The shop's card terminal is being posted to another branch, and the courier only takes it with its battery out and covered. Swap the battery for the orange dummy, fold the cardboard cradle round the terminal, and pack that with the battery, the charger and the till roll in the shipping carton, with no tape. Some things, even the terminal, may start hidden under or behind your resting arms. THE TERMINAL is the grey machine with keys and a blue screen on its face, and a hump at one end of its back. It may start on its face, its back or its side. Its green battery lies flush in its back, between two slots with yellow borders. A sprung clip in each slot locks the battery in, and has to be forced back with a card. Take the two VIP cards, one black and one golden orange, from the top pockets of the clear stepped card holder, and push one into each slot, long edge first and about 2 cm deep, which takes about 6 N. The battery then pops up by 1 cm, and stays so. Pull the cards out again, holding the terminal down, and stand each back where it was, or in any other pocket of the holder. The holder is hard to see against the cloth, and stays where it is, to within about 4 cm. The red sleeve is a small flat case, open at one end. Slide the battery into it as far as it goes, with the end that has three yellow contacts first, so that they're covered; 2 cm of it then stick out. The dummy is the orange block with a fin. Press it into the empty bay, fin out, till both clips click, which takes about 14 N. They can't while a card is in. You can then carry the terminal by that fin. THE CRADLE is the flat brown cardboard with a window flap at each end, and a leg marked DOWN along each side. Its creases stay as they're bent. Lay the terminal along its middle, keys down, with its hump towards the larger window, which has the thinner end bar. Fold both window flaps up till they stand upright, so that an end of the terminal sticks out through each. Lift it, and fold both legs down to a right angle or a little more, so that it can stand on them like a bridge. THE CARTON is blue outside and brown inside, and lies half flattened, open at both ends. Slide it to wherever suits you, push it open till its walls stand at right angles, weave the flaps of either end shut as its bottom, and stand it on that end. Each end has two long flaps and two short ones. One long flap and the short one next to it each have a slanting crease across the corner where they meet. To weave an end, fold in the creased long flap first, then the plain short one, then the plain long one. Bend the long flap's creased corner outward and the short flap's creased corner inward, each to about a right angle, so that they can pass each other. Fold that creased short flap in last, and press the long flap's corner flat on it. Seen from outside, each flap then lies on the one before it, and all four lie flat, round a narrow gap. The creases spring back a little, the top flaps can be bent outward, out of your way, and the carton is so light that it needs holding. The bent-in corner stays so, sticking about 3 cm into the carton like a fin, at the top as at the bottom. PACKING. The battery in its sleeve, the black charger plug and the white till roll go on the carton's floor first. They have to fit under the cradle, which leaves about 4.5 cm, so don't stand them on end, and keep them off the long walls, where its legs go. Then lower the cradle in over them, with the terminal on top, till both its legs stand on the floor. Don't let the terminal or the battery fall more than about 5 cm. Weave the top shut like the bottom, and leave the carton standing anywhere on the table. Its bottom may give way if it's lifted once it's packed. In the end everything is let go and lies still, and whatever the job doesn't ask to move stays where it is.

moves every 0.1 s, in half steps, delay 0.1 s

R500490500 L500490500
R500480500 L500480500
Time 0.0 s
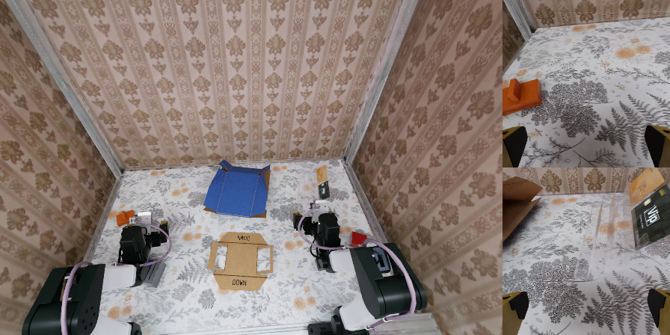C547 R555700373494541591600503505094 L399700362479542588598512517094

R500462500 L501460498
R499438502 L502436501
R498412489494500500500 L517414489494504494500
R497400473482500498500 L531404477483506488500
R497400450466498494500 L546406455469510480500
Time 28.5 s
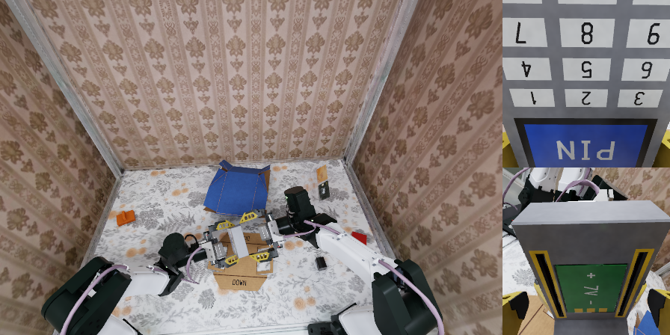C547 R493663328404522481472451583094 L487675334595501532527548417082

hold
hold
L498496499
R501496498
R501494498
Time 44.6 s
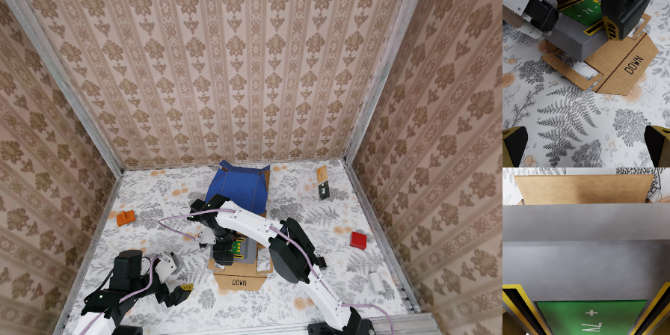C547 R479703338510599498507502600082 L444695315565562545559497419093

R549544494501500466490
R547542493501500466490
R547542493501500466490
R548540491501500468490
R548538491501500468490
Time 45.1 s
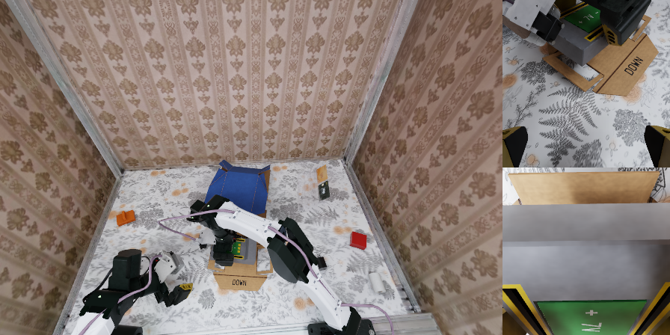C547 R479704338512599497508502600082 L444694315564562545559498419093

R547538493501500468490
R547536493503500469490
R547536493503500469490
R547536493503500469490
R544536495502500471490
R544534495502500471490
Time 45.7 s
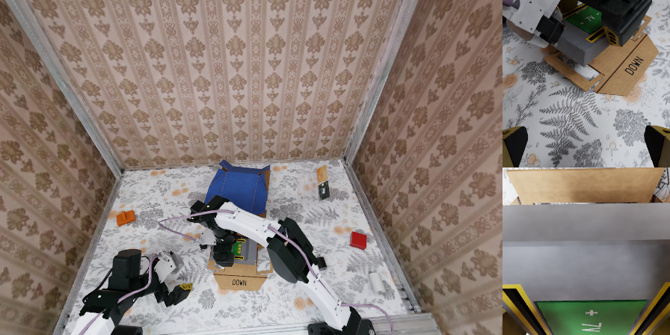C547 R479705337513599497508502600082 L444693315564562545559498419093

R540530495501498473490
R537526498502498475490
R535524498502498475490
R535524498502498475490
R535524498502498477490
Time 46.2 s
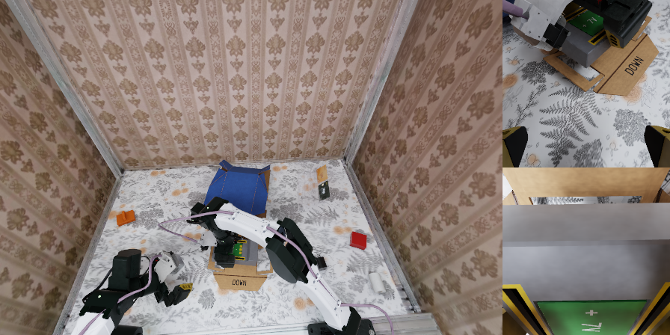C547 R480706337515599497508502600082 L444693315564562545559498419093

R535522498502500477490
R535522498502500477490
R535522498502500477490
R535522498502500477490
R535522498502498477490
R534520495501498479490
R529514496500498483490
R523506495498500487490
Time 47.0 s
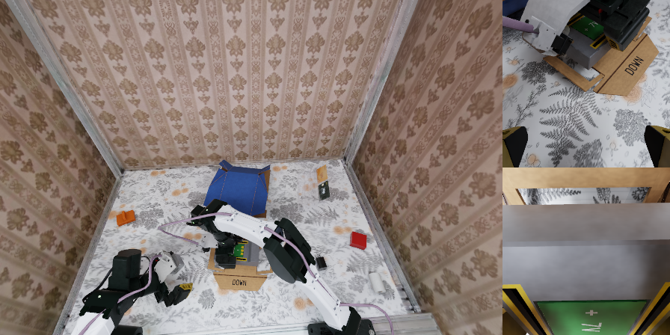C547 R482708337519598498508500600082 L444693315564562545559498419093

R520504497500500487490
R520502497500500489490
R520502497500500489490
R520502497500498489490
R520502497500498489490
R520502497500498489490
R520502497500498489490
R520502497500498489490
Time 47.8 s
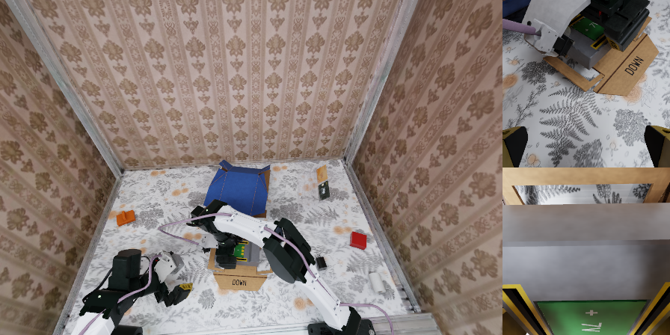C547 R482709337520598498508500600082 L444693315564562545559498419093

R518502496500498489490
R514500496499500491490
R508500496
R505502498
hold
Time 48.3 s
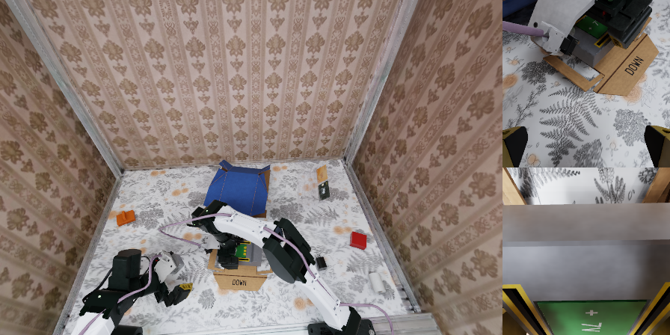C547 R485709337524597498507500600082 L444693315564562545559498419093

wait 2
R501504498
R501508498
R501512498
R501516498
R501520498
R497522501
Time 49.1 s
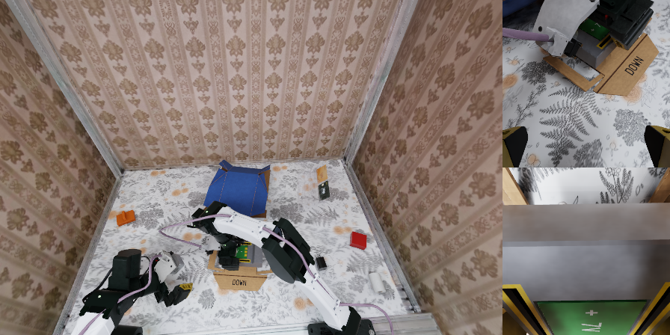C547 R485710336526597498507500600082 L444693315564562545559498419093

R495522502
R490522505504500508490
R489522507504502508490
R487518508506502508490
R484510509505502510490
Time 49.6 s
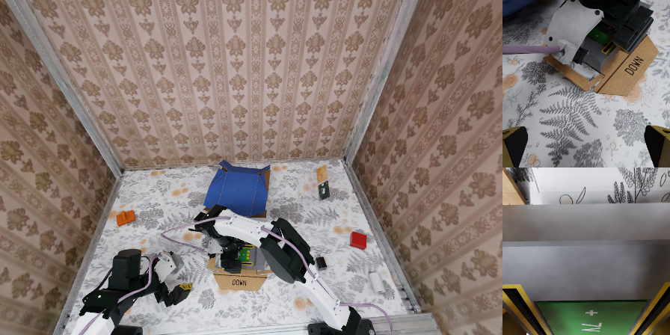C547 R487714335528596496508502600082 L444693315564562545559498419093

R484508509506500508490
R487504508504500508490
R487502508504500508490
R487502508504500508490
R487502508504500508490
R487502508504500508490
R487502506504500508490
R487502506504500508490
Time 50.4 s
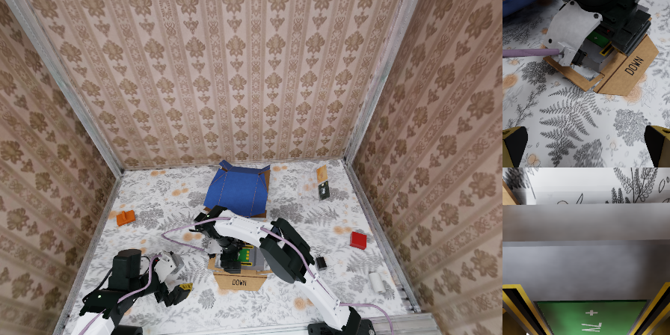C547 R487715335527596497508501600082 L444693315564562545559498419093

R489500507504500506490
R490498505502500505490
R492498506502500505490
R492498506502500505490
R492498506502500505490
R492498506502500505490
R492498506502500505490
R492498504
R494498504
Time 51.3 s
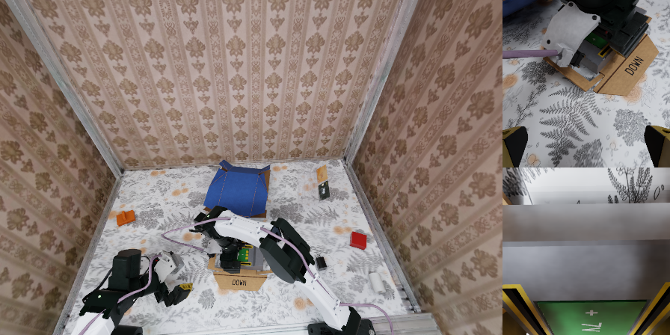C547 R486715336526597498508500600082 L444693315564562545559498419093

R496498501
R497496501
R497496501
R498496499
R498496499
R498496499
R498496499
R498496499
R498496499
R498496499
hold
R498496499
hold
R498496499
R498496499
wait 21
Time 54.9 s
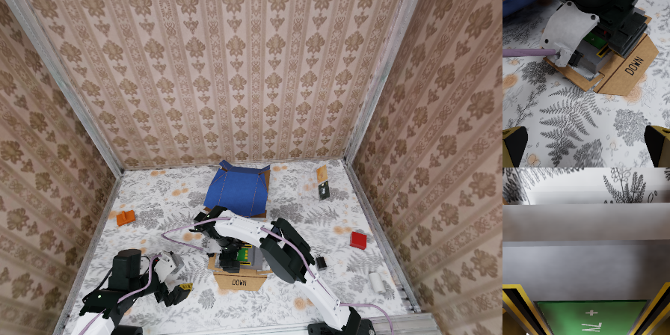C547 R486715336525597498508500600082 L444693315564562545559498419093

hold
R500504500
R500506500
R500508500
R500510500
R500512500
R500512500
R499514502
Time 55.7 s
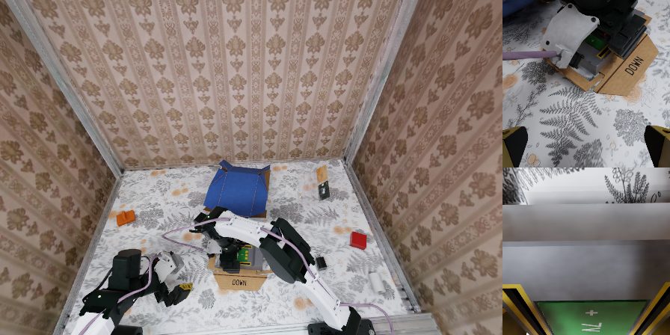C547 R486716336525597498508500600082 L444693315564562545559498419093

R499514502
R500514500
R502516501
R502514501
R500512500
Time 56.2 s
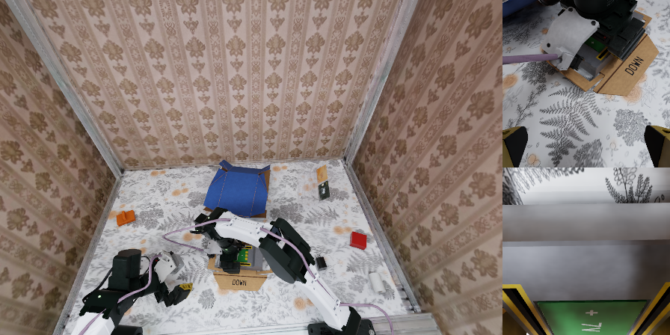C547 R486717336524597499508499600082 L444693315564562545559498419093

R500510500
R502510501
R502510501
R502510501
R502510501
R502510501
R502510501
R503510499
R503510499
R503510499
R503508499
R503508499
R503508499
R503508499
R503508499
R503508499
R503508499
R503508499
R503508499
R503508499
R503508499
R503508499
R503508499
R503508499
R503508499
R503506499
R503506499
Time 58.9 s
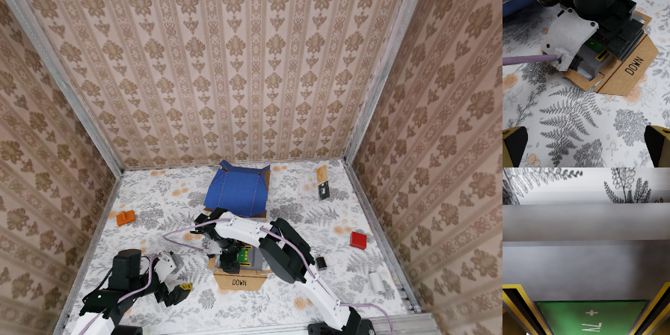C547 R485718336524597499508499600082 L444693315564562545559498419093

R502504501
R502504501
R500504500
R502504501
R502504501
R500504500
R500504500
R502504501
R502504501
R502504501
R500504500499500497514
R502504501499500497513
R500504500499500497512
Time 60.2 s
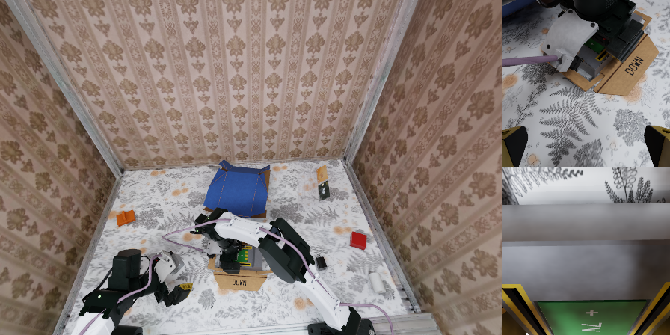C547 R485718336524597499508499600087 L444693315564562545559498419093

hold
hold
hold
hold
hold
hold
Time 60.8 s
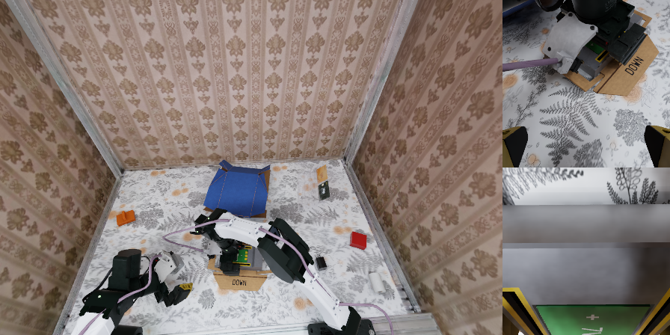C547 R485719336525597498508500600093 L444693315564562545559498419093

R503496499
R503498499
hold
hold
R501494498500500500460
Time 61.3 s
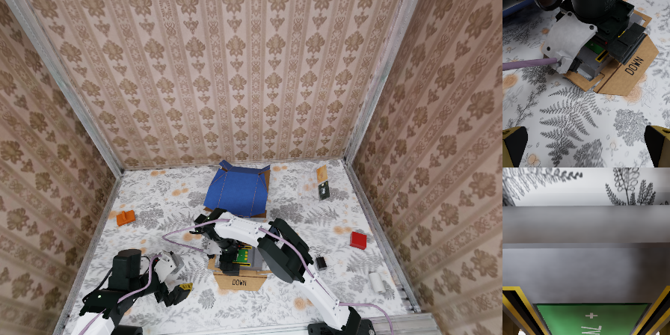C547 R485718336525597498508500600093 L444693315564562545559498419093

R498488499500500500460
R498482499500500500464
R496478499500500500464
R497474497500500500464
R497472497
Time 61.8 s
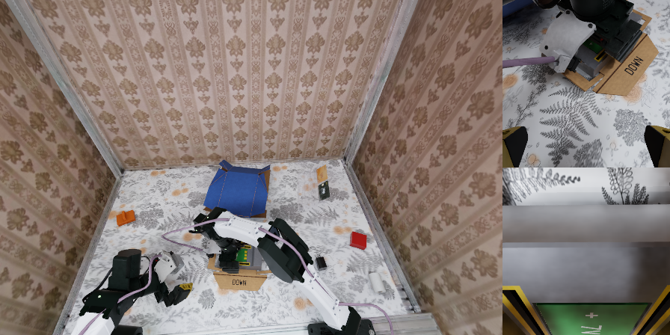C547 R485717337525597498508500600082 L444693315564562545559498419093

R498470495
R498470495
R496458494
R494448494
R497430497498502499490
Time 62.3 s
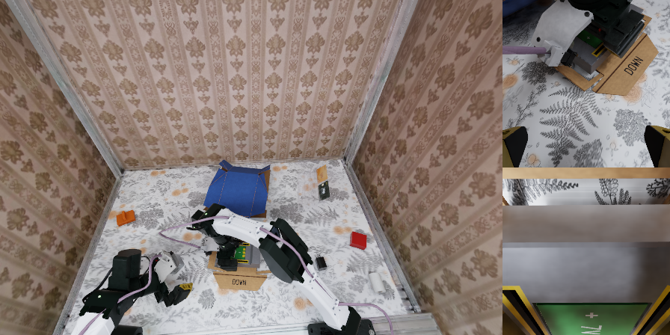C547 R483713337524597499508499600082 L444693315564562545559498419093

R505416498500506500490
R540410512500520506490
R573410526502532511490
R591410537504540518490
R591398547510542525490
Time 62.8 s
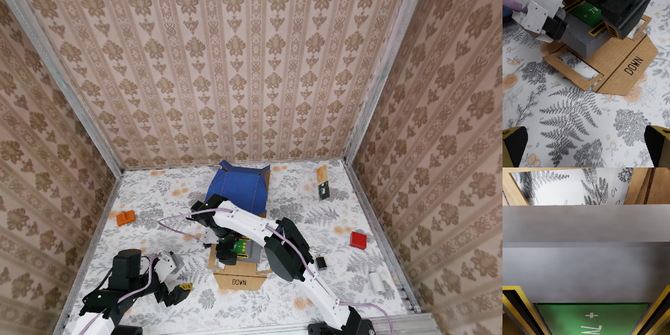C547 R486703340523597497515500599082 L444693315564562545559498419093

R564406540513536528490
R551422535515532531490
R547436534515532531490
R539446533513530528490
R544442543516532531490
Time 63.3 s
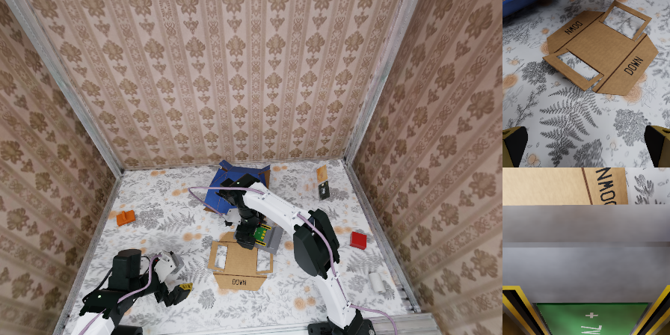C547 R502692347514599495537499593082 L444693315564562545559498419093

R548438549520536535490
R541442540518530532490
R543440545520532533490
R545442548522534533490
R537450541519528530490
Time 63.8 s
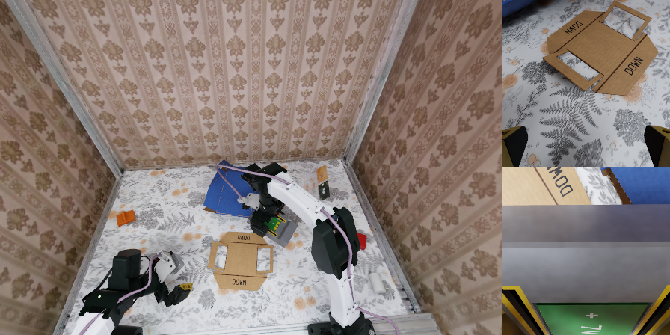C547 R514687355503600497556501583082 L444693315564562545559498419093

R543448545521532531490
R546446550524534534490
R536450542523528531490
R542446549525530532490
R545446552527532533490
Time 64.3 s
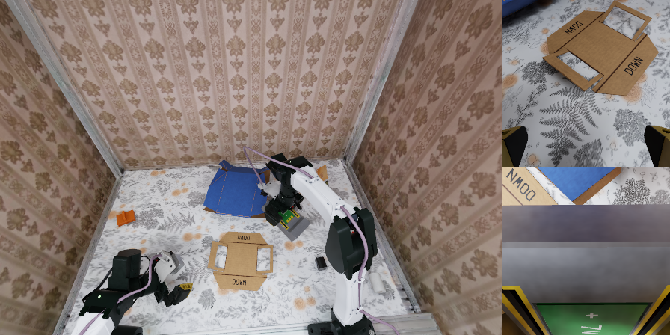C547 R525684361493600500570504571082 L444693315564562545559498419093

R533450544525528530490
R544450550525532530490
R544448554529532532490
R534450548528526529490
R543450553530530530490
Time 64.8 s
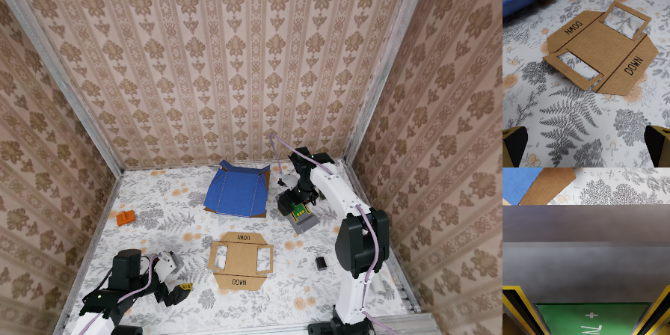C547 R538682368483598506584511554082 L444693315564562545559498419093

R545448558532532530490
R534450553530528528490
R544448556532530528490
R546450561532532528490
R536450555531526526490
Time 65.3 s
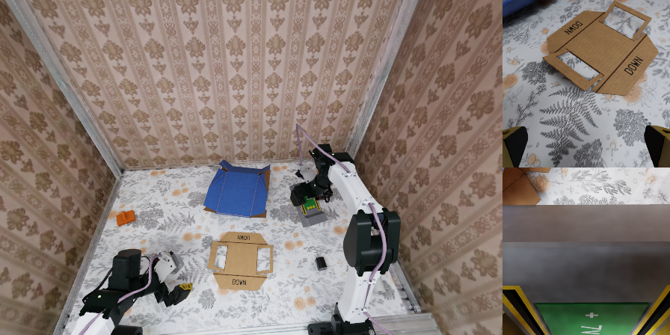C547 R549682375476596515592518536082 L444693315564562545559498419093

R544454560533530527490
R549458566532532528490
R538460560531526526490
R547466565531530526490
R550476569531532526490
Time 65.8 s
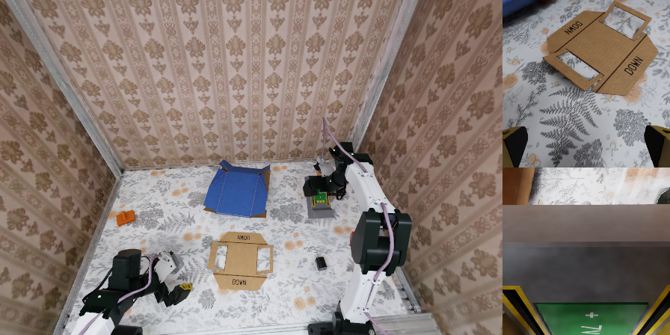C547 R560680382470592526595526517082 L444693315564562545559498419093

R540480565529526525490
R550490569527528525490
R549492571527528525490
R546492567528526523490
R541492563529524521490
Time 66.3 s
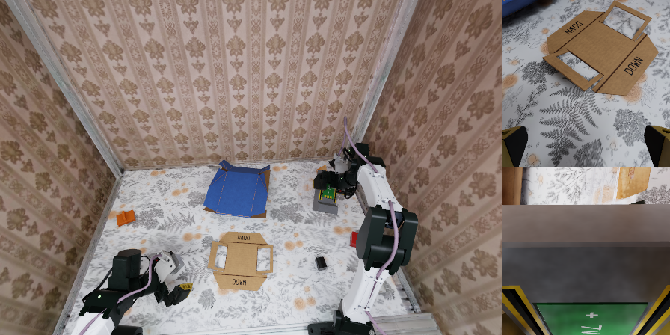C547 R571682388468587536594535500082 L444693315564562545559498419093

R534488559528518516490
R527486556529514514490
R522482552528512512490
R519480547528510512490
R515478541526506509490
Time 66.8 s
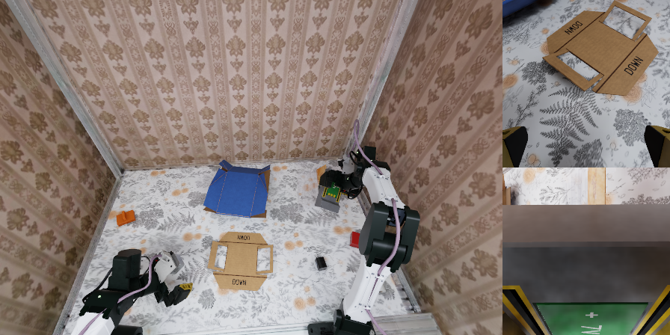C547 R577686393467584543591541489082 L444693315564562545559498419093

R515482541524506509490
R516486540525504507490
R516490540525504507490
R516492540523504506490
R513490536523504506490
